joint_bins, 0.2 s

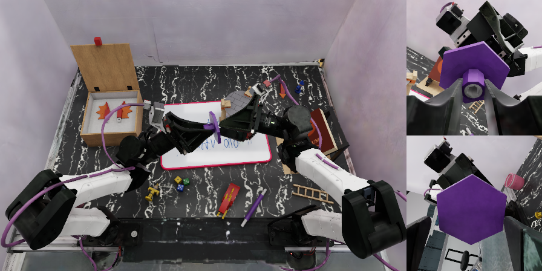R joints 21 70 35 47 -57 81, 230 -45 306, 22 97 10, 34 2 -94, 91. L joints -41 74 26 71 23 -38, 224 -1 302, 39 -85 36, -87 -21 45, 26. Camera -168 12 930, 51 -1 -86, 0 -100 1

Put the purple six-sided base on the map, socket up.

123 125 126 130 123 130 255 128 128 128 128 128 128 0
